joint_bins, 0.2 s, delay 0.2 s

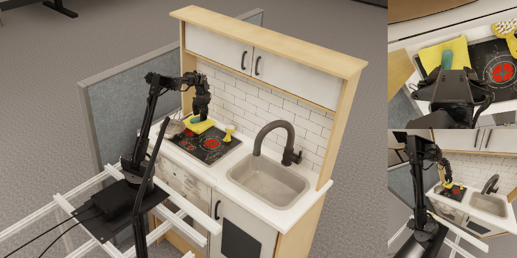R joints 18 32 -9 1 65 29, 387 125 49, 1 0 -100, -21 -98 0, 42. Camera -480 -736 887, 56 58 -60, 72 -70 0

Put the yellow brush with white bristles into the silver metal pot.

112 130 124 129 128 68 197
